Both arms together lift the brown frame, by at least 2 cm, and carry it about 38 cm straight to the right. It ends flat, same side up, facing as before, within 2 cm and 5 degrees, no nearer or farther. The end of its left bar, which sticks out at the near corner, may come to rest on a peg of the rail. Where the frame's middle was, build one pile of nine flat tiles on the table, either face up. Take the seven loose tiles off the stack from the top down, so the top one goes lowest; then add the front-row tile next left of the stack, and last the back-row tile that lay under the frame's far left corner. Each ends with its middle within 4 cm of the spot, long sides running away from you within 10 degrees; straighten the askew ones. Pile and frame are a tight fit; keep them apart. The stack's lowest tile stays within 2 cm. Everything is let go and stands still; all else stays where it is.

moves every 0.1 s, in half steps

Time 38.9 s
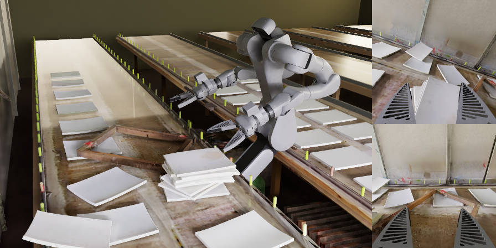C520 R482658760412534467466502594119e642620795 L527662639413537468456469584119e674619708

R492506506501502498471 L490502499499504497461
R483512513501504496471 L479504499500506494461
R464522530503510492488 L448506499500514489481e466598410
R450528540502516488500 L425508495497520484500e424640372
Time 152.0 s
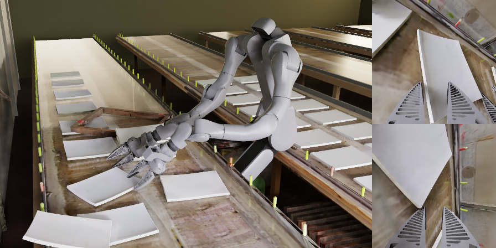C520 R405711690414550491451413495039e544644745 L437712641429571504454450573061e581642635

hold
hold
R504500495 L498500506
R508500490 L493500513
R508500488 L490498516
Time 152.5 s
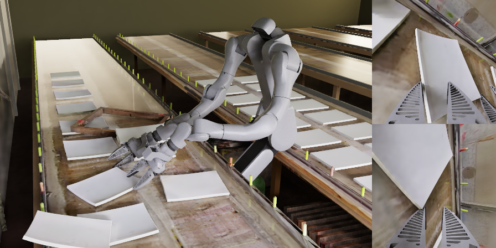C520 R406712690414550492451413495039e544643744 L436712642429571504454450573061e580642636

R509500486 L490498516
R507500487 L492498510
R506500489 L494498511
R506492489 L494488511
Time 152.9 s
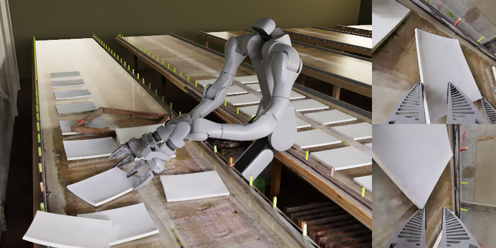C520 R406711689413550493451413495039e544643743 L436713642430571503453451573061e580643637

R506484489 L495480509
R504472489 L496466511
R503466491 L495458513
R503470497e488510521 L495462520
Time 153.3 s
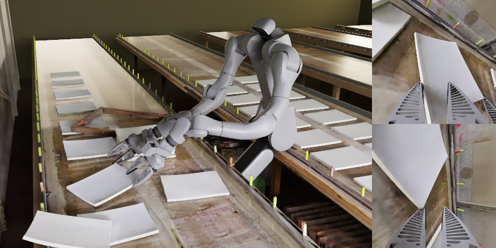C520 R407705688414550492451413495039e544644745 L436708641430571501452452573061e579642636

R505478498e486508521 L495466520
R497486501 L494478523506502502500
R499494497 L495488521
R504500495 L496494518
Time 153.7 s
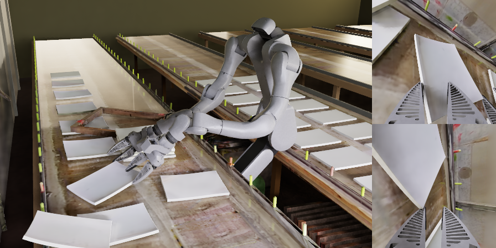C520 R407703689413549492451413495039e543645748 L436705641430571501452451573061e579642637

R504500495 L496494518
R504502495 L496494518
R504502495 L497494516
R504502495 L497494516
R504502495 L497494516
R504502495 L497494516
R504502495 L498494516
R504502495 L498494518
R504502495 L498494518
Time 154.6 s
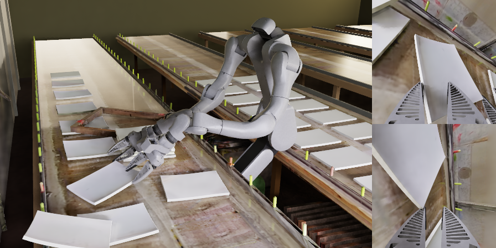C520 R407703689413549492451413495039e543646748 L436704641430571501452451573061e580643636

R504504495 L498496518
R504502495 L498496518
R514502496 L505496517504504501500
R527502497501496498500 L514496515504506501500
R556506498501490498500 L533496516504508501500
R578508502500486500500 L545496516504510501500
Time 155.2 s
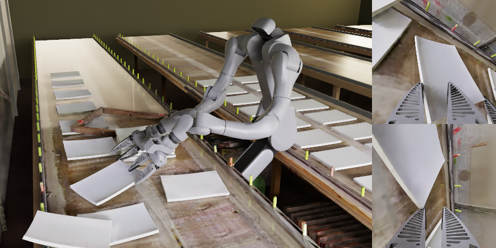C520 R413701688414549488451413493039e547650754 L440704640430571502454452574061e584643635

R594514503501482498500 L556498515504512499500
R601516503501482498500 L560498517506514500500
R601514503501482498500 L560500517506514502500
R601514502501482498500 L562500517504514501500
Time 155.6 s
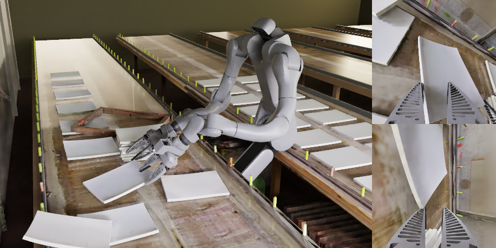C520 R432702688416549478453413488039e556658770 L452704638430571507459452577061e594643631

R602510500503480499500 L562500517504514499500
R603512498503480499500 L562500515504512499500
R601510495501480498500 L560500515504512501500
R603510498501480498500 L560502517504514501500
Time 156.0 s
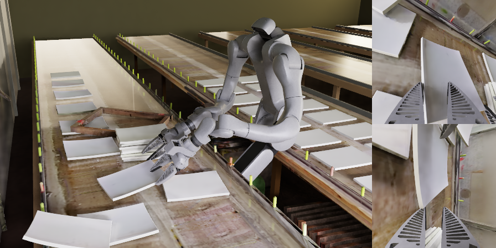C520 R448702688419549469454413482039e563661783 L462704637430571511464452580061e603642629

R603510498501480498500 L558502516504514499500
R602510500503482499500 L556502515504512499500
R601508497502480501500 L559500514504512499500
R601508497500480500500 L560502515504512499500
